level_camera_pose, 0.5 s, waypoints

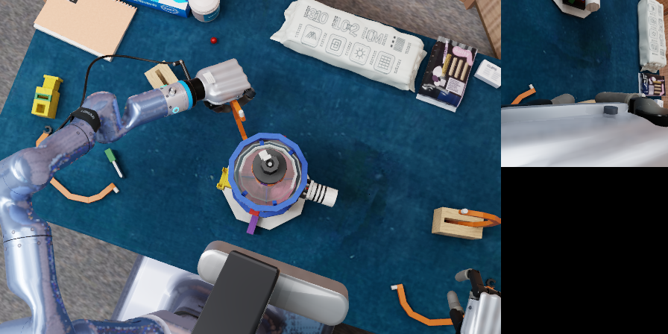R 374 1079 -39, -34 76 55, 30 -47 83, 23, tips -23 85 132, -28 125 132, -29 84 76, -47 87 73, -63 88 64. L -36 1228 340, 22 89 -40, 89 -2 45, 9, tips 31 92 130, 36 121 128, 36 85 76, 53 87 71, 71 91 66. Camera 1363, 0 99 17, 100 0 0
R593770240466576555530453583023t500500500i500500500m500500500r500500500l500500500 L491807335522589460589498545009t500500500i500500500m500500500r500500500l500500500

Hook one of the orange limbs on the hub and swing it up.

R593770240466576555530453583029 L494802329513596475590499544000
